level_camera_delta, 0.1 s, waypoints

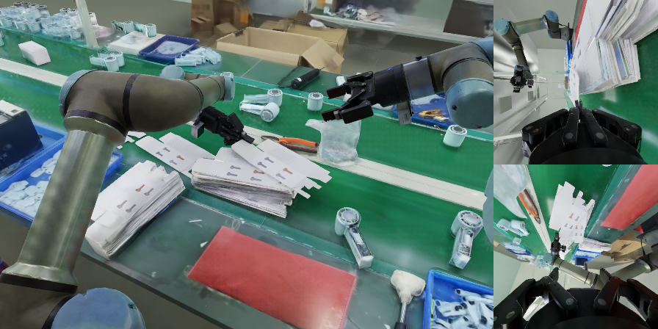R 177 397 688, -83 48 29, -29 7 -96, 88. L 8 637 889, 82 19 -53, -14 98 13, 1. Camera 729, 0 64 77, 100 0 0

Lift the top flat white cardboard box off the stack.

R500499500500500500500 L502503506500503500499
